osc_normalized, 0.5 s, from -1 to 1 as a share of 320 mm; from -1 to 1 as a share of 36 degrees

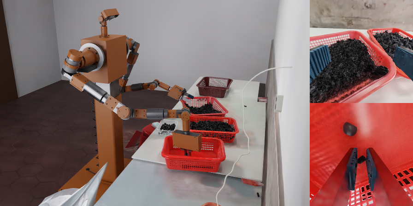R 613 -217 39, 8 1 -100, 98 -20 8, 12. L 470 393 178, 93 1 -36, 1 -100 2, 88. Camera 954 -1673 916, -33 88 -34, 94 35 0

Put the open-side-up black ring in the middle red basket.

[0.004, 0.003, 0.103, -0.030, 0.009, 0.001, -0.69, 0.000, 0.000, 0.000, 0.000, 0.000, 0.000, -1.00]
